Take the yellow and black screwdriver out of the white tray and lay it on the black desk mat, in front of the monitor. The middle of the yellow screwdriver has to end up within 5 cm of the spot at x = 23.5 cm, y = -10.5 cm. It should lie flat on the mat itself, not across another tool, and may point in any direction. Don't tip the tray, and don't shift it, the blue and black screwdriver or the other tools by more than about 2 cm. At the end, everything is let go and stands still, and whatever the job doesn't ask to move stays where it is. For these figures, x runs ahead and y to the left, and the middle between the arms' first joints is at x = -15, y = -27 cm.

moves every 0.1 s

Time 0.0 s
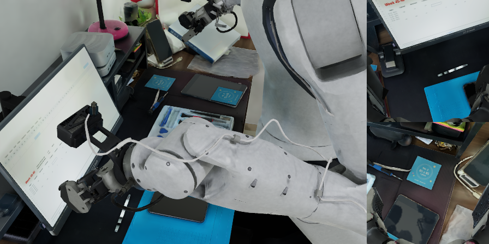C538 R492634529417556497497502600121e621607512 L453628366429558541551501586121e576613342

R500496496500501492460
R501492493500502485460
R497484488501500484460
R497485488501500483460
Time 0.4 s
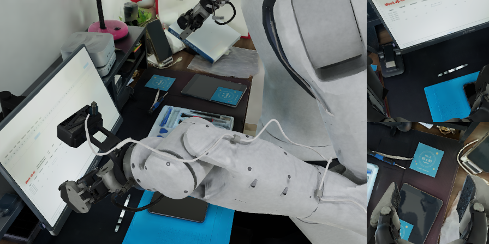C538 R494633527432573499501503600071e613605523 L453628366429558541551501586121e576613342

R497485488501501483460
R497485488501501484460e461464559
R497487486501501483468e458449561
R500490489502501481482
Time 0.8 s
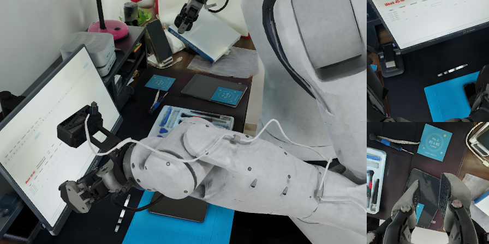C538 R495629521453588500505503600021e596592544 L453628366429558541551501586121e576613342

R499490486502501482493
R497489486502502483500e448436533
R498490485502503482500e446434523
R500491480501505479500e438432514
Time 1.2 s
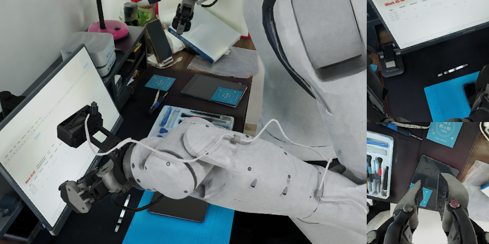C538 R495628513471596499505503600018e579575554 L453628366429558541551501586121e576613342

R501494472502507477500e430427507
R503496467503509475500e422429499
R503497474505509477500e430435495
R503501475507510480500e435444490
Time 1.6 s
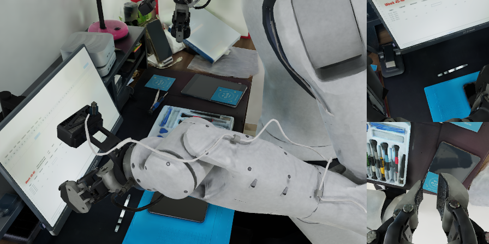C538 R497629500490599495510506599018e562564554 L453628366429558541551501586121e576613342

R502505475508510485500e443451486
R500509473506507491500e448416474
R498506488504503497500e471437480
R499510489504504500500e476448478
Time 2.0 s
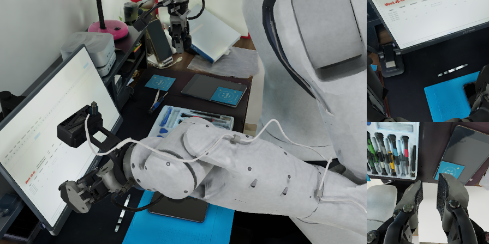C538 R499632489502600499519501598018e544542547 L453628366429558541551501586121e576613342

R500515482503504501500
R504519474502502500500
R503512484e482485482
R504513485501501501500
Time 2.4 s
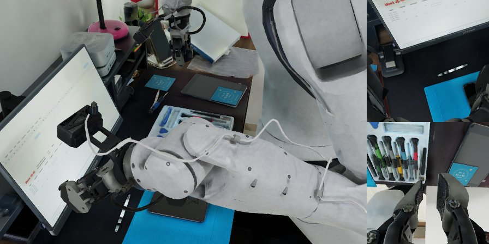C538 R499638481501600500523499597018e535534539 L453628366429558541551501586121e576613342

R503519480501503503500
R510525472500502501500
R507515483
R508516484500500501500e485502486
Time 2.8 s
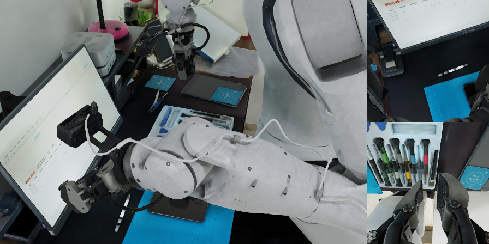C538 R501646473498600500526500597018e529537534 L453628366429558541551501586121e576613342

R506521479e481508483
R513527476501500501500
R508517485
R510517485500500500500e485504483
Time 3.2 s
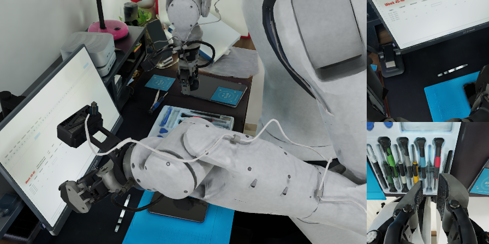C538 R504654466495600501527501596018e523541529 L453628366429558541551501586121e576613342

R510522481500501501500e481504475
R513525482
R509518489501500500500
R508515491e488500480
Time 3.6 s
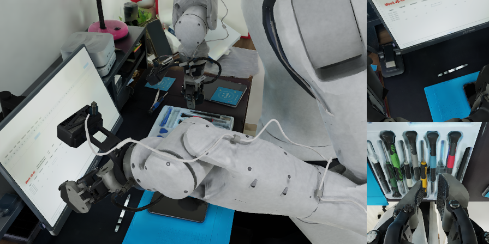C538 R507662459495600501528501596018e517544521 L453628366429558541551501586121e576613342

R508514491500501499500e488495476
R507513494
R504511495
R505509495501500499500e493496481
